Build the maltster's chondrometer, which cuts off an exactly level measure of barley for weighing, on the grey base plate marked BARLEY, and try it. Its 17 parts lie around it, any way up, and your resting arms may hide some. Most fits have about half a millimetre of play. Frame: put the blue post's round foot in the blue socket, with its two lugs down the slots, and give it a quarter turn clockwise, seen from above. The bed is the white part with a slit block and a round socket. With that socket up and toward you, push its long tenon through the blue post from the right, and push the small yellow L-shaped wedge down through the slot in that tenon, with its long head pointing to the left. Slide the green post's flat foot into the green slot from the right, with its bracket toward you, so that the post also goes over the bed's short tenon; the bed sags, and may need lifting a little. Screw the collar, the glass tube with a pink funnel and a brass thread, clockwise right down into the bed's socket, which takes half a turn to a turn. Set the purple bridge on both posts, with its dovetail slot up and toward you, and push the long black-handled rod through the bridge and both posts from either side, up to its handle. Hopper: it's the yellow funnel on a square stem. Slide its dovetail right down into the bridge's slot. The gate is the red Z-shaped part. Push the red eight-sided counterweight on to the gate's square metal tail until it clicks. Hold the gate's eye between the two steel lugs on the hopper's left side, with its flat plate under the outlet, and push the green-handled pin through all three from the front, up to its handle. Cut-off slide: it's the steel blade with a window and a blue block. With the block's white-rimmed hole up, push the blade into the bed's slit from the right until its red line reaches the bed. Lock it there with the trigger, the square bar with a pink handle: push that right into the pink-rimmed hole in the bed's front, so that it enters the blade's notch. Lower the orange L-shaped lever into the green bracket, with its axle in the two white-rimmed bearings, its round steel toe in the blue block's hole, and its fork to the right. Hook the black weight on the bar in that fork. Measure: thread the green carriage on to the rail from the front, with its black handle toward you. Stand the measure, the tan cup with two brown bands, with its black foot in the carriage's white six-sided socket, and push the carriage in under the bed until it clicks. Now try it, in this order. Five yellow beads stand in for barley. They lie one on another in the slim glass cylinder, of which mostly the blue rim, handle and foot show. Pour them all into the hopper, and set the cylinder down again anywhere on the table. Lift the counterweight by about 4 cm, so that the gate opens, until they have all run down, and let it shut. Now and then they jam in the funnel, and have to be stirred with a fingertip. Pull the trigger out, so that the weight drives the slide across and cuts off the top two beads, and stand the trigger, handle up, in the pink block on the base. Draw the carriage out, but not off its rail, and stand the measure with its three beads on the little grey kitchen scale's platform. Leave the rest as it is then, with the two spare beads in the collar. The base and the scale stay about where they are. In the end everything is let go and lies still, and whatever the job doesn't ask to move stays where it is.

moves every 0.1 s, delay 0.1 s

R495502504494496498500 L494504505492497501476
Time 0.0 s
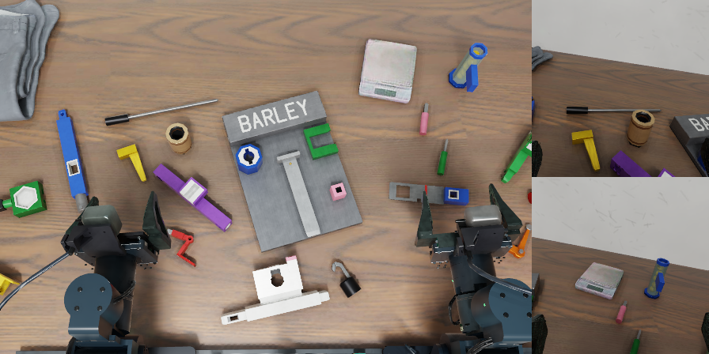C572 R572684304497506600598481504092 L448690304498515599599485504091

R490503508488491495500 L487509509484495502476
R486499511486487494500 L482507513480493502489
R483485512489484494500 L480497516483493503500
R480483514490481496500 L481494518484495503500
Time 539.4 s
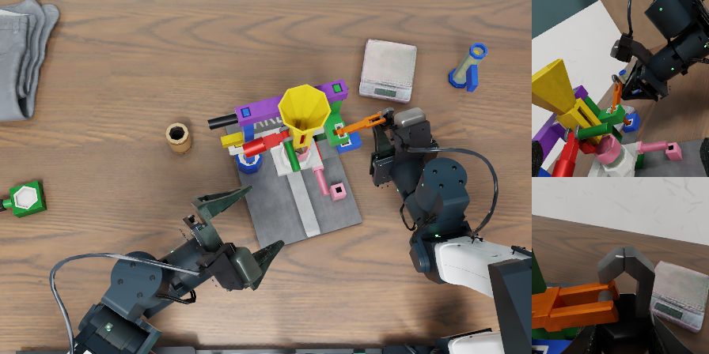C572 R549698339472522593595495529027 L502673292582504557546555430090

R497503498
R499503498
R501503499
R501503499
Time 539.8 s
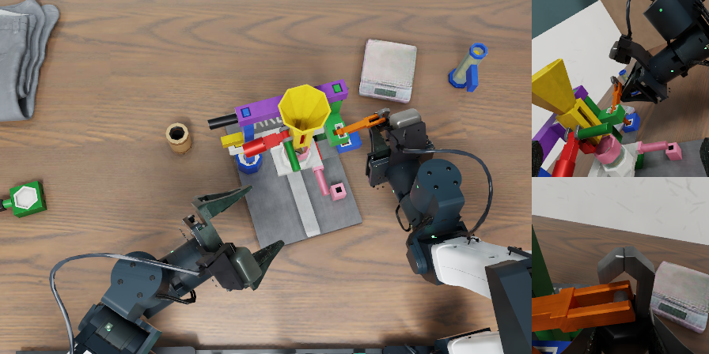C572 R548698338473522594596495529027 L502673292582504557546555430090

R501503499
R501503499
R501503499
R501502499
R501502499
R501502499
R501502499
R501502499
R501502499
R500503498
R500505498499501501490
R500505498
R500506497
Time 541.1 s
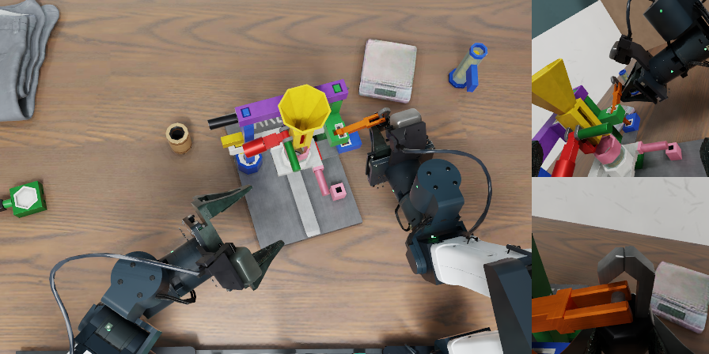C572 R548699339474522594596496528027 L502673292582504557546555430090

R499505497
R499504497
R499504497
R499504497
R499504497
R499504497
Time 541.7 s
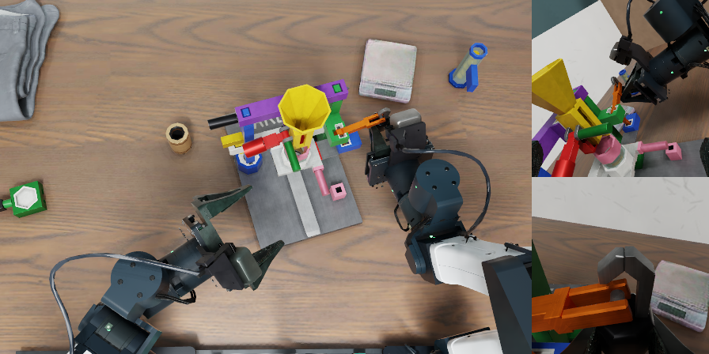C572 R548699339474522594596496528027 L502673292582504557546555430090

R500503498
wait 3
R499503499499500501490
R498505499499499502490
R498506500
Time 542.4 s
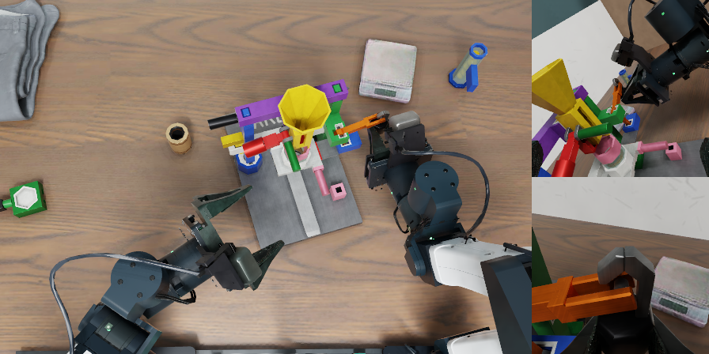C572 R547701338474523594596497528027 L502673292582504557546555430090

R498507500498499503490
R498504499
R498502499
R498501499
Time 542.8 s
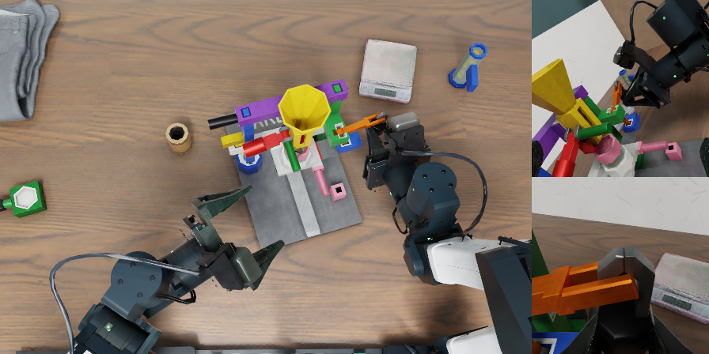C572 R547702338473524593596499528027 L502673292582504557546555430090

R498501499
R498501499
R499501499
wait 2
R499502500
R500502500
R500502500500500500520
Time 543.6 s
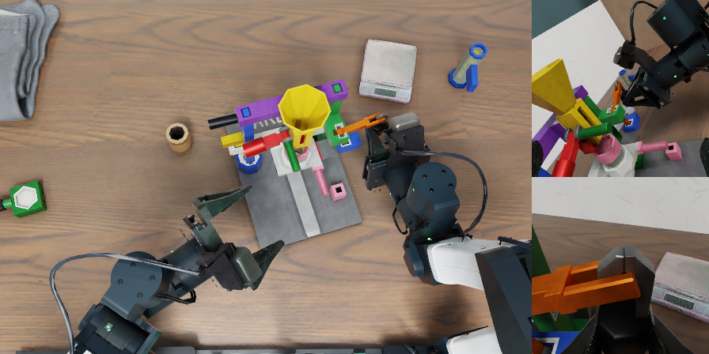C572 R547702338473524593596500528027 L502673292582504557546555430090

R500501500500500500520
R501502500500500500516
R501503500
R501503500
